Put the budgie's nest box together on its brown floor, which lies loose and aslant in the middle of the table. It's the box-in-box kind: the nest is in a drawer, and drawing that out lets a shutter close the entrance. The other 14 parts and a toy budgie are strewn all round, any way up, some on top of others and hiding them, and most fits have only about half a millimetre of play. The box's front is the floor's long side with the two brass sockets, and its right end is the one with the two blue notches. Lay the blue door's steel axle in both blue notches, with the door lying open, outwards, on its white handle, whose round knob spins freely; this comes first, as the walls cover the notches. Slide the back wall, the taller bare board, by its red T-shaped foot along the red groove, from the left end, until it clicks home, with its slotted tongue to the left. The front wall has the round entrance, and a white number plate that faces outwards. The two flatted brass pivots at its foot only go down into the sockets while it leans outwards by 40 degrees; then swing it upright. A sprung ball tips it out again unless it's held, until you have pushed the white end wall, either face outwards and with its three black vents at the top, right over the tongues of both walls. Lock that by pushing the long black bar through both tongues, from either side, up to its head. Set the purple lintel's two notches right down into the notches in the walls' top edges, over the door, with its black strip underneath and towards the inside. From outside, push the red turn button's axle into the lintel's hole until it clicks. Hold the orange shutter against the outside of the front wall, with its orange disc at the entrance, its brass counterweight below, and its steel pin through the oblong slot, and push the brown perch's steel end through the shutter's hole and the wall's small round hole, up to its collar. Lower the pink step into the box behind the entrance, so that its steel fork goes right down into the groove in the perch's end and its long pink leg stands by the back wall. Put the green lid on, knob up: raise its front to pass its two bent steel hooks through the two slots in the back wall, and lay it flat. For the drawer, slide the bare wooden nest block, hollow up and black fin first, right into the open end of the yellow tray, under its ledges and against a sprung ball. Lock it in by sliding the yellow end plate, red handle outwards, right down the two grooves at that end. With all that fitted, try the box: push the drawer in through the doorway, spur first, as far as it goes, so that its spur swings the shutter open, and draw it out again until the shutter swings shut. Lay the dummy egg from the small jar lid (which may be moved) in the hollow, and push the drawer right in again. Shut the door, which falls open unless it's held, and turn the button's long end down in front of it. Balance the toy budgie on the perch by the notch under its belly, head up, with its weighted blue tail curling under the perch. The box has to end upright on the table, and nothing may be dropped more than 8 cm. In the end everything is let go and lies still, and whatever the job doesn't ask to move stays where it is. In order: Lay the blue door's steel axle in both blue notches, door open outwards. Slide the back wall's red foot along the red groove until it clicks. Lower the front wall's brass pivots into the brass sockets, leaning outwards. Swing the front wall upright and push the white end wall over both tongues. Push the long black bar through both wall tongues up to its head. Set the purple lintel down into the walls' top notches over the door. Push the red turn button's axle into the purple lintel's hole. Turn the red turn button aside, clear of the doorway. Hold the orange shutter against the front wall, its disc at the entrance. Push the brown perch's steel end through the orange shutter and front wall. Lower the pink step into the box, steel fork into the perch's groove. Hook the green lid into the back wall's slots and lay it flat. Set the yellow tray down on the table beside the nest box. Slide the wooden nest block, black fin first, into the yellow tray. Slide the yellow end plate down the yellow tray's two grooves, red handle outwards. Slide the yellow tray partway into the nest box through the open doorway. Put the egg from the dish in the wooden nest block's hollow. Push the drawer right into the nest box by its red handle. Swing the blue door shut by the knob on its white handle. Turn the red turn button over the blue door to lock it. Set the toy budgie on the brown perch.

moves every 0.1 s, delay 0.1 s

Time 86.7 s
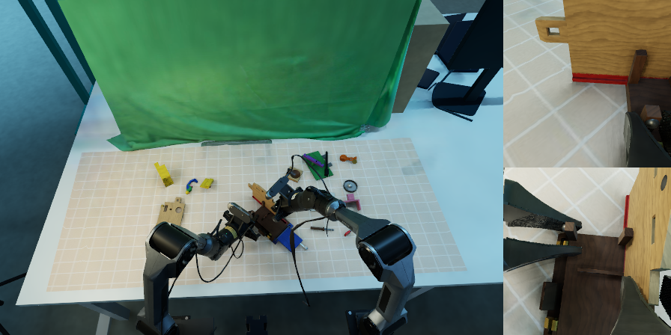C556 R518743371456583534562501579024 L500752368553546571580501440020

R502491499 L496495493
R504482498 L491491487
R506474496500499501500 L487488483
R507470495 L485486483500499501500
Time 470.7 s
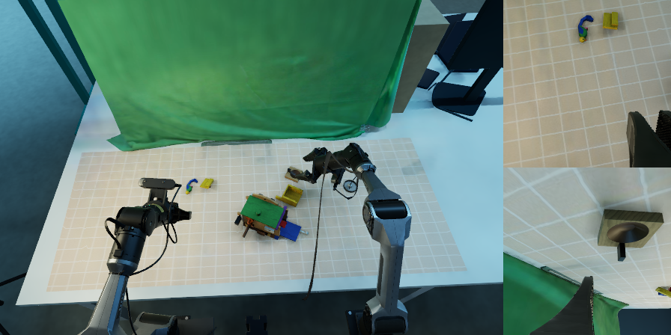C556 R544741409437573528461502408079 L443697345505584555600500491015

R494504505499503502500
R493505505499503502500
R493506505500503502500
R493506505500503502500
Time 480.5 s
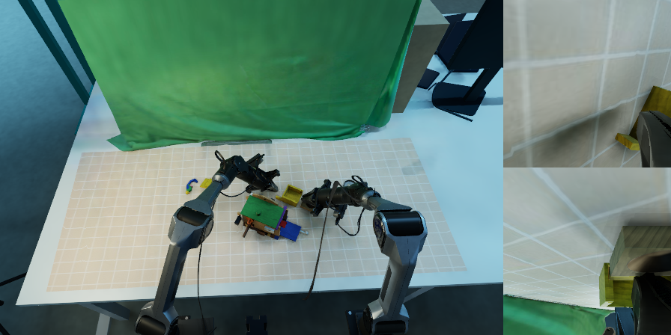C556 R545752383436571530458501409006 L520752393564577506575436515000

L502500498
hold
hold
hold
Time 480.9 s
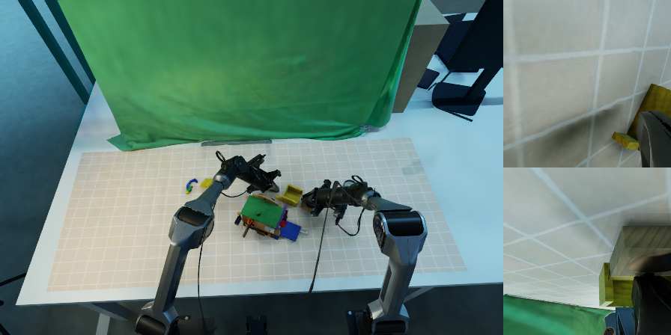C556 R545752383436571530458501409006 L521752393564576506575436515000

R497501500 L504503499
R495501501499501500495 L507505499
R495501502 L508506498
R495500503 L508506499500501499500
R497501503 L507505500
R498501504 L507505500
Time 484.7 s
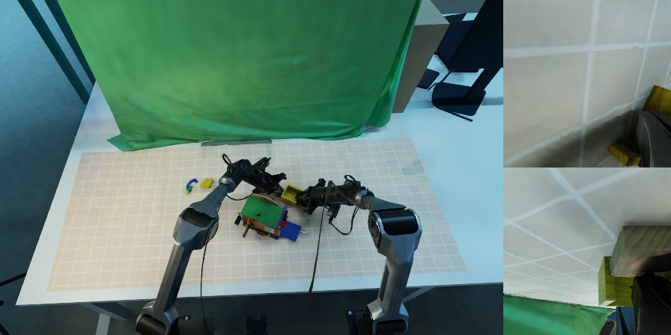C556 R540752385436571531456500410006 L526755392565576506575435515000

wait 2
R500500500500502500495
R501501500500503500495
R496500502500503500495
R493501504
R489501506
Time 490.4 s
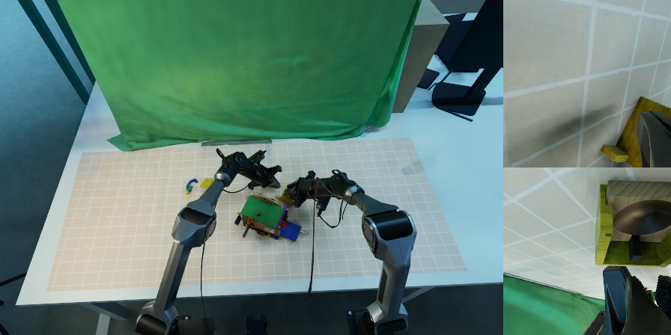C556 R530743388438571534456504410017 L521750398565576507574435516000

R501474497508492496500 L471486526508493505500
R502475498510491495500 L465489526508491508500
R503473497511490494500 L460488527509490510500
R502479498509492496500 L469490523508492507500
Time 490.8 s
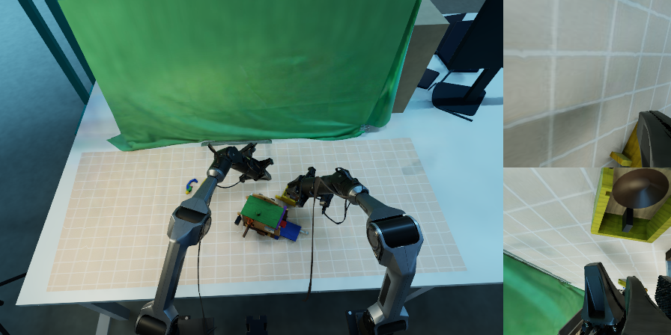C556 R531737386438571533466513407016 L512747404560578515577438517000

R502480497508492495500 L465491522509491508500
R502480495509490494500 L460492521510491510500
R503479494510489493500 L456492522510490512500
R503478493511488493500 L454490521512490513500
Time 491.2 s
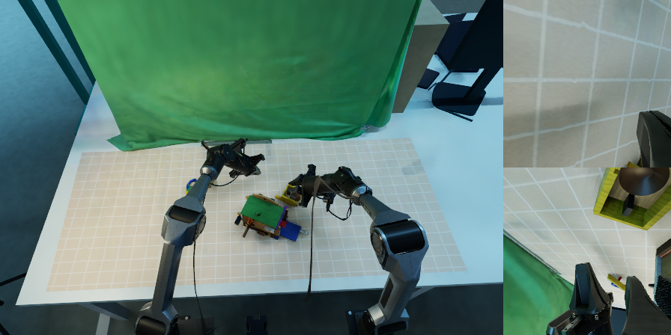C556 R531732384439572533476523406016 L502745409551582525581444519000

R503478492512488492500 L450490520512489513500
R503480492511488493500 L453490517512491512500
R504480491511488492500 L452489515512492513500
R505480491511487491500 L451489513513493514500
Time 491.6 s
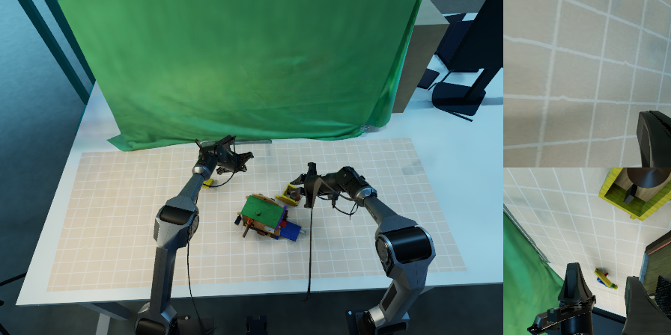C556 R533727381440573533491535407016 L488743412537585537586454522000

R504482492510488492500 L458489511511494512500
R505482492511488491500 L457488509512495512500
R506481491512487490500 L454487506513495513500
R505483493510489492500 L462488505512496511500
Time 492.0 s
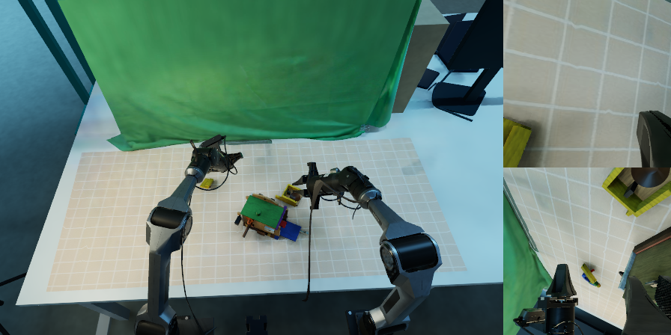C556 R534722378442575533507544411016 L476741413523586546590463523000

R506482492511488491500 L461486503513498512500
R507481490512486489500 L459485501514499513500
R509480488514484487500 L457483497515500514500
R510479487515483487500 L456482495515501514500
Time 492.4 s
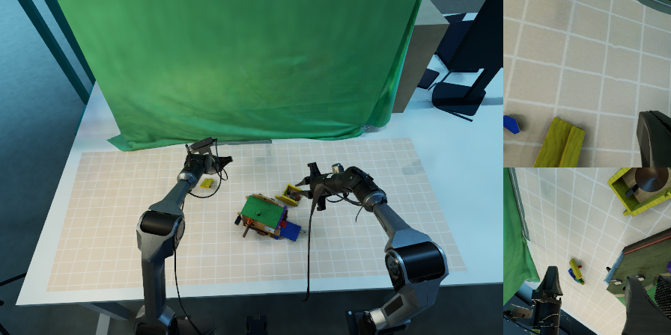C556 R536719375445576533521551417016 L466740411513584553593472522000

R511480487515483486500 L461483491515504514500
R511481487514483486500 L465484489515506513500
R513481487514484485500 L472487485515508512500
R513482488514484485500 L476488483514509511500
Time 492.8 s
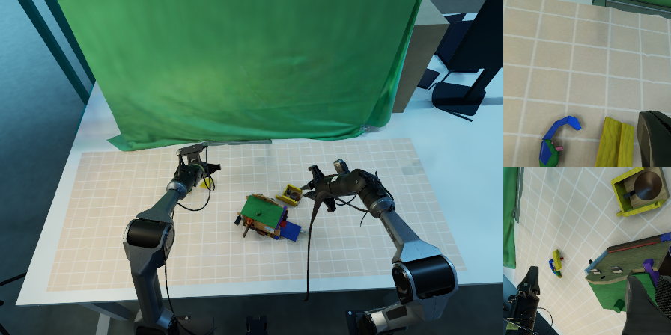C556 R540713369450579534546558433016 L453736405502577564598486515000

R513482488514484485500 L483492480513512510500
R513482488514483485500 L488494478513514509500
R514482487513483484500 L495501475511517507500
R515482487513484484500 L501507472510519506500
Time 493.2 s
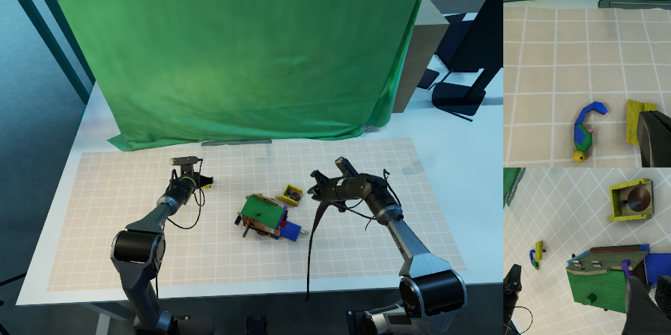C556 R545709365456582537566558451016 L447736396502570571600494502000

R516483488513484483500 L508515479508519504500
R517483488513484483500 L513521487505518501500
R517483488513484483500 L513520499503513499500
R518483488513485483500 L510521506502509498500
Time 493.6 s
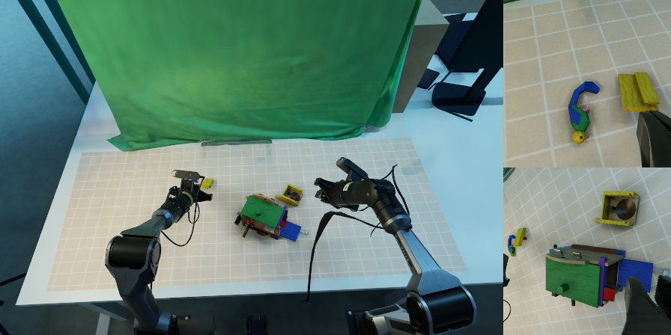C556 R549705361462584540580551469016 L449741390511566574599500485000

R518483488512485482500 L505514506501505498500
R519483488512485482500 L503505505502503499500
R519483488511485482500 L501498504
R520483488511485481500 L501497504502502500500
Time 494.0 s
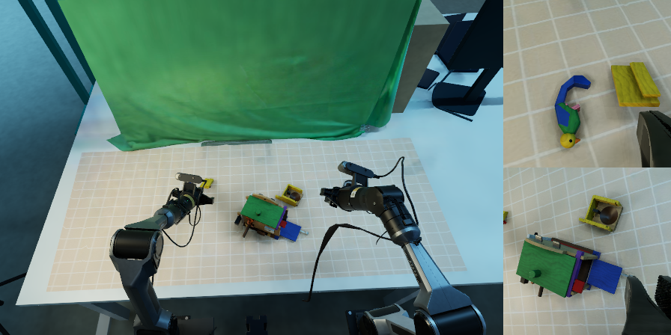C556 R556701356471584545593536492016 L451747390517566573598499479000

R520484488511486481500 L501497504
R518485490510488483500 L501497504
R514487493508491487500 L501498503
R512488495507492489500 L501498502
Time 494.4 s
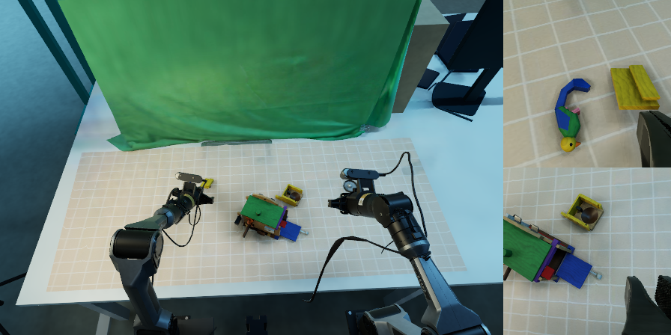C556 R562698351480584550598518510016 L451746391517566573598499478000

R510489495506494491500
R509489496505494492500
R508490497505495493500
R508490497505495493500
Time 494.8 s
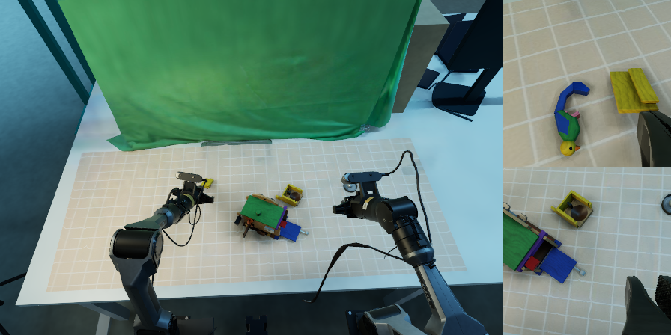C556 R565697349484584552598508517016 L451746391518565574597499478000

R508490497505496493500
R508490497505497493500
R505491499504498496500
R503492501503499498500
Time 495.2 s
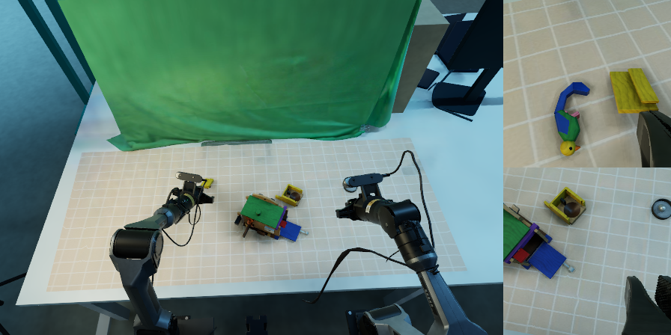C556 R567696348487583554598501522016 L451746391518565574597499478000

R501493502
R501493502
R500493502
R500493502
R500493502
R500494502
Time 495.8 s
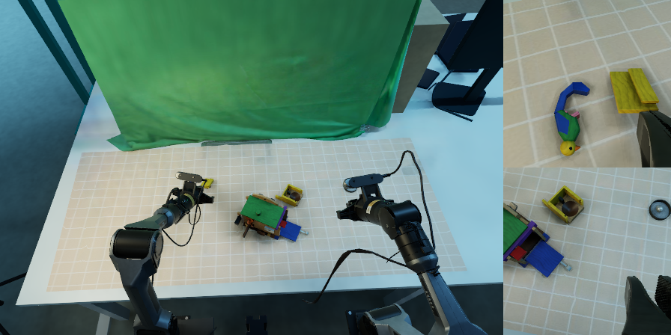C556 R568695347488583554597499523016 L451746391518565574597499478000

R500495502
R500497502
R500498501
hold
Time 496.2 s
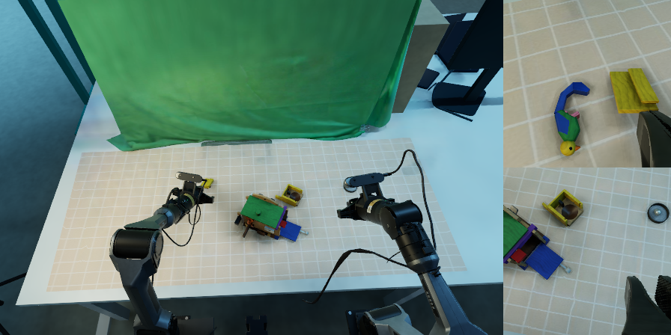C556 R568694348488582556597498523016 L451746391518565574597499478000

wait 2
L501505505500501500540
L503511510500502500540
L504513513500502500540
L504512513500502500522
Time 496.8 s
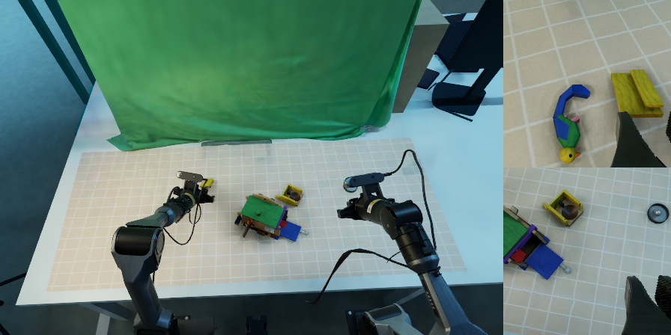C556 R568694348488582556597498523016 L452748393518565573597498477038

L503508509500501500509
L503506508
L503505507
L503505507
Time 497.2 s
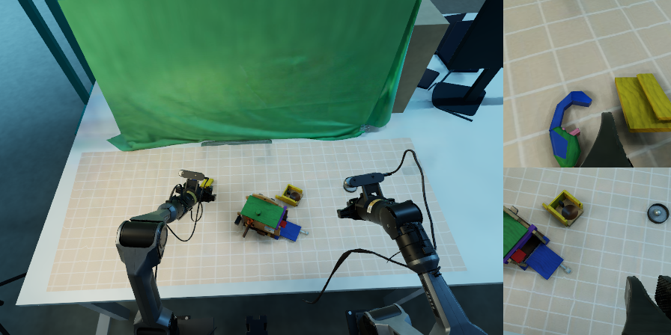C556 R568694348488582556597498523016 L452751396519566573597498477053

L503505506
L503505506
L503505506
L503503505
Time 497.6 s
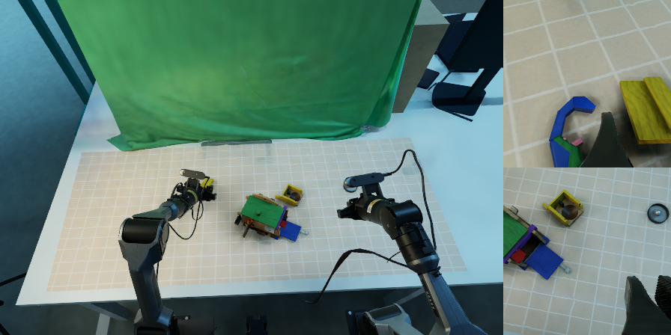C556 R568694348488582556597498523016 L452753398519566573597498476053

L503501503
L503500502
L503499501
L503499500
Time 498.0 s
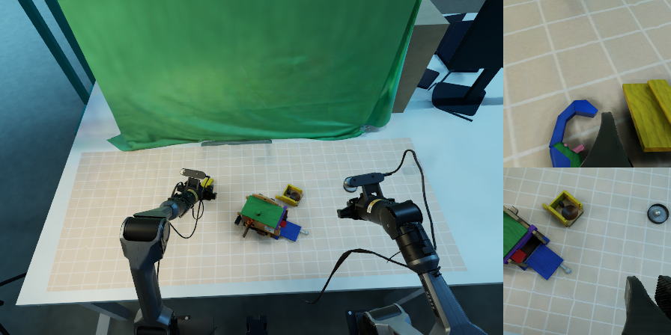C556 R568694348488582556597498523016 L452754399519566573597498477053

L503499500
L503499500
L502500500
hold
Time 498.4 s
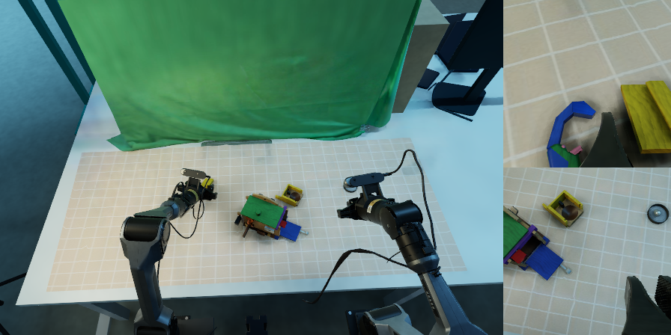C556 R568694348488582556597498523016 L453754399519566573597498476053

hold
hold
hold
L500500500500500500460
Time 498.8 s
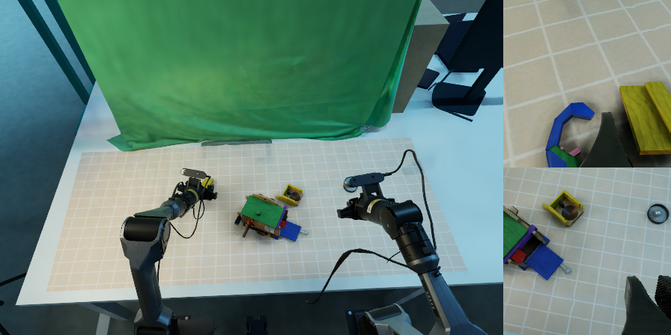C556 R568694348488582556597498523016 L453754399519565573597498476053

L500500500500500500460
L500500500500500500461
L500500500500500500467
L500500500500500500467
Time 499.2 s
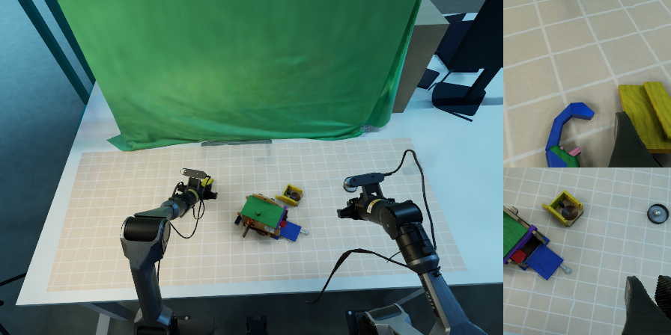C556 R568694348488582556597498523016 L453754399519565573597498476033

L500500500500500500467
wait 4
R496501501504499500510 L500491500501499500490
R493503502507498500510 L500483500
R488507502512496501505 L501473500502498501490
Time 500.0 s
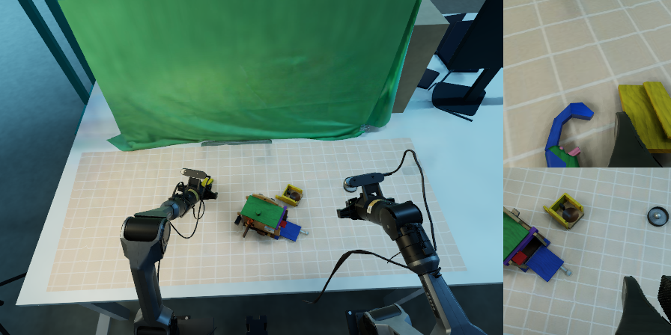C556 R567693348488580558597498524023 L453753399519565573597498476033

R484510501514495502500 L501465500503497501490
R481510500515494503500 L508461498503497500490
R479509500515493503500 L514458496504497497490
R482508500513494503500 L515464495503497496490
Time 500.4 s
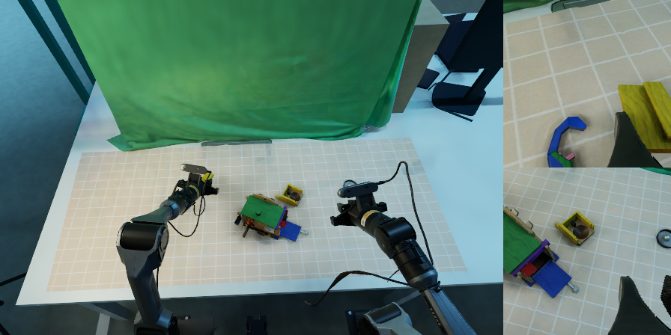C556 R563695348482572568596497528026 L454745399517563575598499478033

R482508498511493504500 L520468491503498494490
R481507496511493504500 L524471488501498491490
R480508495511492504500 L528472484501498489490
R479508493510491505500 L530475480500499487490
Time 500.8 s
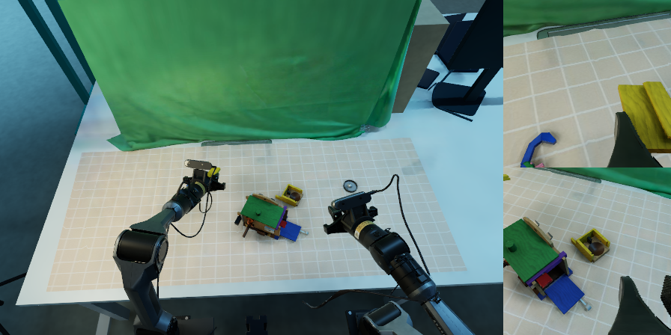C556 R556698347472559576593497536026 L463733398521558579598492479033

R478508492509490505500 L531479477500500488490
R477508491509490505500 L532480477499500486490
R476508489509489506500 L533481476499500485490
R476508487508489506500 L533481475499501484490
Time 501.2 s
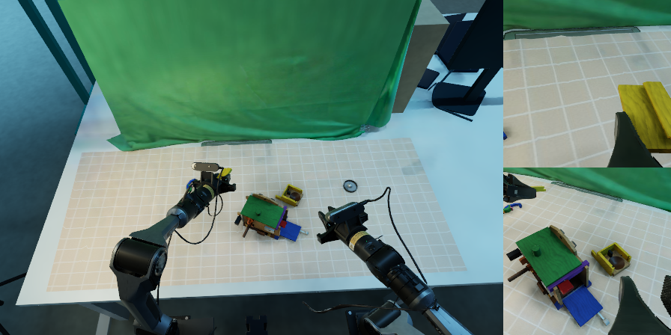C556 R549699344460548578589498546026 L475726391529554579595479479033

R476508486508488506500 L533482474498501483490
R476508484507488506500 L532482472497501483490
R476509482506487507500 L532483471497502483490
R477509482505488507500 L530484471497502483490
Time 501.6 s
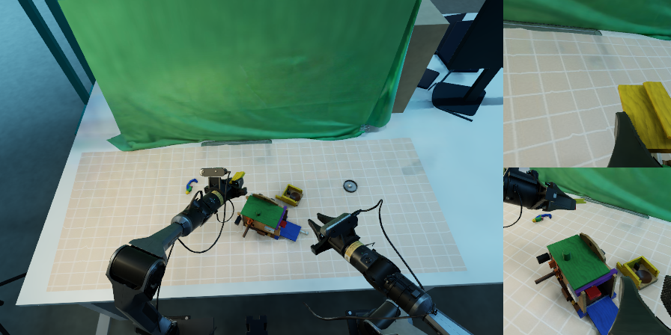C556 R542701340449539577583500556026 L485722385539550577591465478033

R477510481505487507500 L528485470497502483490
R477510481504487507500 L528485468496502482490
R479509482503488506500 L524487471496502484490
R480509485502489505500 L523487469495502483490
